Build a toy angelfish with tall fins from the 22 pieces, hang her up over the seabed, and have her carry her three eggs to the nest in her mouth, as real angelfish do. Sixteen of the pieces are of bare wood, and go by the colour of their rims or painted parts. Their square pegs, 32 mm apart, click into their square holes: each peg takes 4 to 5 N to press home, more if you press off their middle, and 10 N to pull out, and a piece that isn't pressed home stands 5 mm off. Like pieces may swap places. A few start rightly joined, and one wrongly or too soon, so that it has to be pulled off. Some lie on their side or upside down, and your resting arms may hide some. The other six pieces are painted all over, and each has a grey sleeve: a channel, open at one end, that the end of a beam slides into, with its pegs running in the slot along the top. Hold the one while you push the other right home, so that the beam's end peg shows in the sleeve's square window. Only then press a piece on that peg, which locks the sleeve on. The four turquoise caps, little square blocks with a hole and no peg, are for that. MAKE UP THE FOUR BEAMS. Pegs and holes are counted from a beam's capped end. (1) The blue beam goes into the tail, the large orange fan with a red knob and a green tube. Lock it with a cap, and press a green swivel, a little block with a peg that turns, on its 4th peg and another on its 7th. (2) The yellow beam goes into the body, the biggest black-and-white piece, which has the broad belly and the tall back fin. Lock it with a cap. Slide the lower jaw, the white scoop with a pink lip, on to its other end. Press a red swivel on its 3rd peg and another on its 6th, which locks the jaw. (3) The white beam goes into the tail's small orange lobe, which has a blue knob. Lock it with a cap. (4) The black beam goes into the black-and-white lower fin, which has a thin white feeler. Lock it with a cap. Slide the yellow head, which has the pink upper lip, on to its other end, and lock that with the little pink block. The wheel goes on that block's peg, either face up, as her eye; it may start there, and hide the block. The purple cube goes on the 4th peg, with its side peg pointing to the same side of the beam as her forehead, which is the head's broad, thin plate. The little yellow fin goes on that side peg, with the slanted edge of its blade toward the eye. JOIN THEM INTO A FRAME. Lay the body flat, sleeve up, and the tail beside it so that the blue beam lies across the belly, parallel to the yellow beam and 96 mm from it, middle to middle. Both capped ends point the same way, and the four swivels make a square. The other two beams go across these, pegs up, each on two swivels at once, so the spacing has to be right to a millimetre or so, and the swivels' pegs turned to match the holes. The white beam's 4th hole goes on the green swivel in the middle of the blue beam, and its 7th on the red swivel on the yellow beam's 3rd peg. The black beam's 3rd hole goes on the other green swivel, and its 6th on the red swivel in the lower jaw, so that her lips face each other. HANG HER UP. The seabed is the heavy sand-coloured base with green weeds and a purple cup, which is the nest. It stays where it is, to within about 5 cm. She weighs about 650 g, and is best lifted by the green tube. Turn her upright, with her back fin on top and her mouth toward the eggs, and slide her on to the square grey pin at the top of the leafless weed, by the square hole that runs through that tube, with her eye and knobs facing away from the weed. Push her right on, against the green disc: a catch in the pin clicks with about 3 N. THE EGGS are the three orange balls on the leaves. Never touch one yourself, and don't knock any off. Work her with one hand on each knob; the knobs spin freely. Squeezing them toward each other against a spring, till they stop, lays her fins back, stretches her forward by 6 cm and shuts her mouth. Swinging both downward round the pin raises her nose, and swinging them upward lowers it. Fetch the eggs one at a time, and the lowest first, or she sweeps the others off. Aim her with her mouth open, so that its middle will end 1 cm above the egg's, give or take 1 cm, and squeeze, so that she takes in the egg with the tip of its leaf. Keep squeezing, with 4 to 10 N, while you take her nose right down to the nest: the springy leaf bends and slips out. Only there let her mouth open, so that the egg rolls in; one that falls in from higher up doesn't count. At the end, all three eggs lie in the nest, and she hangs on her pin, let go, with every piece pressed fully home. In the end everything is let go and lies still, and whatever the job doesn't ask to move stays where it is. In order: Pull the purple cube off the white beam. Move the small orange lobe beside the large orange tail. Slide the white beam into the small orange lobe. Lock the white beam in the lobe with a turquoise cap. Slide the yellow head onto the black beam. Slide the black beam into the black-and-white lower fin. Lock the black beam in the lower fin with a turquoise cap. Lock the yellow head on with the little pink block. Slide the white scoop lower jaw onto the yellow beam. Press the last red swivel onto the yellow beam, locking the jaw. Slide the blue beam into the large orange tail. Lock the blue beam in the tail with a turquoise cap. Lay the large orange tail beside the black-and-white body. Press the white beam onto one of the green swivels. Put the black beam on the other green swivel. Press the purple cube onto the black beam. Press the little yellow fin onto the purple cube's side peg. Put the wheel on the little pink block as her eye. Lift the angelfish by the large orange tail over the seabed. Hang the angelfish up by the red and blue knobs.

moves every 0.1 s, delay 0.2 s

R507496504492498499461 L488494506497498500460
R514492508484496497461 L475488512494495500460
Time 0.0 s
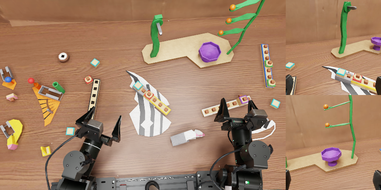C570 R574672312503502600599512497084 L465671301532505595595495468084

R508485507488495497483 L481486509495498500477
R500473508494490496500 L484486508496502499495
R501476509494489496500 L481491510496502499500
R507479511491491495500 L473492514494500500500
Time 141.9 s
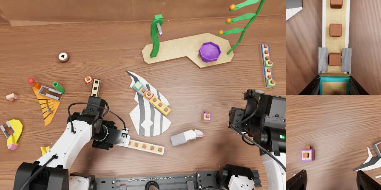C570 R578683301505587550599501488057 L468716283534594493483499402031

L484523484494500510490
L484523484494500510490
L485523484494500509490
L484523486493500504490
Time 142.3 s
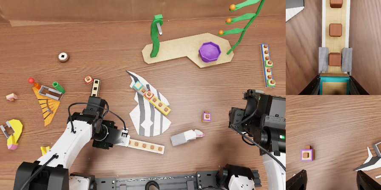C570 R578683301505587550599501488057 L468716283535594494483500402031

L483524488493501499490
L484523488494501501490
L484522487494502505490
L484522483498501510490
L484523479501501511490
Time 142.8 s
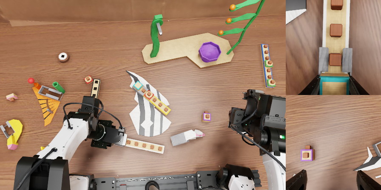C570 R578683301505587550599501488057 L468716283543590492484500401031

L484522478502501515490
L484522476500500518490
L484522477496499521490
L485522478493498522490
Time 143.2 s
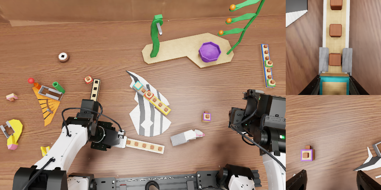C570 R578683301505587550599501488057 L468716283539592501482508402031

L486521482489498520490
L487520485487498519490
L488519490486499515490
L488518493486499511490
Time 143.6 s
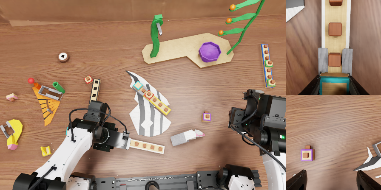C570 R578683301505587550599501488057 L468716283530595499482504402031

L487519494487499506490
L486519496489499502490
L486519494493500499490
L485520494496501498490
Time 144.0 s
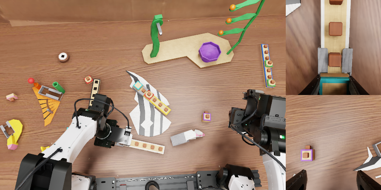C570 R578683301505587550599501488057 L468716283530595488482493402031

L485520488501501504490
L486521482503501510490
L489517486503500510490
L491512490500499508490
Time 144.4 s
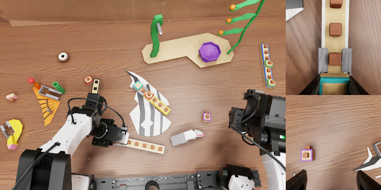C570 R578683301505587550599501488057 L468716283538592491482497402031

L495508493498499505490
L498504495499499503490
L498504495499499503490
L497505496499499503490
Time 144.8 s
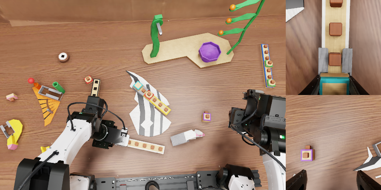C570 R578683301505587550599501488057 L468716283536593493482500402031

L497505495499499503490
L497506495498499503490
L497506495498499503490
L497506495498499503490
L497506495498499503490
L497506495498499503490
L497506495498500503490
L497506495498500503490
